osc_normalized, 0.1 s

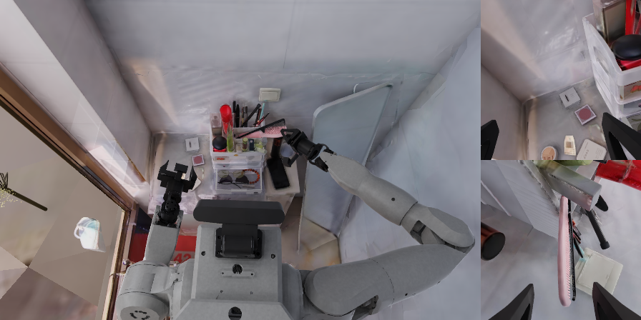R 615 -160 296, 68 66 -33, 0 45 89, 50. L 450 243 312, 95 0 -32, -10 -94 -31, 89. Camera -30 -15 1413, 42 3 -91, 5 -100 -1

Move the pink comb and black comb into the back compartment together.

[0.020, 0.028, -0.009, 0.005, -0.001, -0.001, -0.11, 0.000, 0.000, 0.000, 0.000, 0.000, 0.000, -0.98]
